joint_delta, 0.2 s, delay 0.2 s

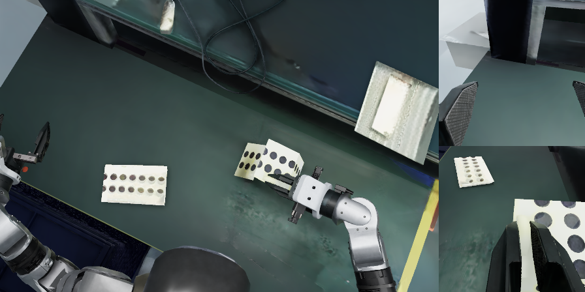R joints -17 -53 12 -14 32 11 57, 250 -72 121, 22 90 -37, 98 -18 12, 9. L joints -3 34 68 -21 -10 55 -59, 238 392 182, 96 5 -26, 6 -100 1, 82. Camera 101 -6 959, 22 5 -97, 24 -97 0

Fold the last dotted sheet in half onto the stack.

R300589678320546701401491
